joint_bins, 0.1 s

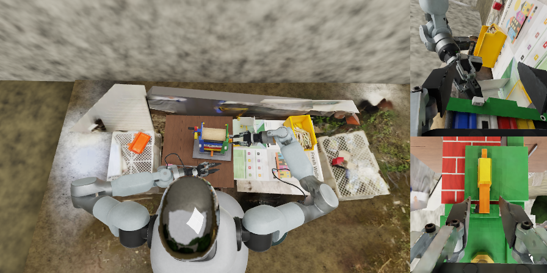R joints -25 31 -20 80 -142 -6 67, 447 -173 172, 5 87 -49, -100 6 1, 29. L joints 25 -34 59 -118 38 -7 -14, 277 -97 223, 26 -96 -13, -28 6 -96, 63. Camera 63 -34 1337, 33 1 -94, 3 -100 0

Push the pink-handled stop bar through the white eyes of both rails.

128 126 129 128 130 127 130 84 128 128 128 128 128 128 128 177
